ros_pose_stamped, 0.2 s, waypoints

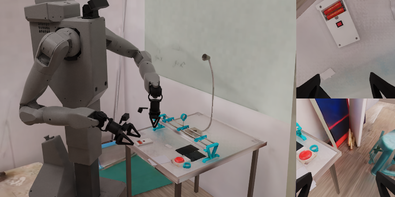R 446 -252 200, 93 0 -37, 0 -100 -1, 89. L 420 128 113, 2 -17 -98, -34 93 -17, 70. Camera 994 -1602 950, -31 89 -34, 94 33 0
right_pose: {position: {x: 0.4456, y: -0.2521, z: 0.1997}, orientation: {x: -0.829, y: 0.005, z: -0.560, w: 0.004}}
right_gripper: {position: 0.0892}
left_pose: {position: {x: 0.4198, y: 0.1282, z: 0.1126}, orientation: {x: 0.172, y: -0.981, z: 0.087, w: 0.006}}
left_gripper: {position: 0.0698}

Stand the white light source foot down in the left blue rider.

right_pose: {position: {x: 0.4453, y: -0.2543, z: 0.1986}, orientation: {x: -0.829, y: 0.005, z: -0.560, w: 0.004}}
left_pose: {position: {x: 0.4150, y: 0.1178, z: 0.1078}, orientation: {x: 0.228, y: -0.967, z: 0.094, w: 0.061}}
left_gripper: {position: 0.0709}
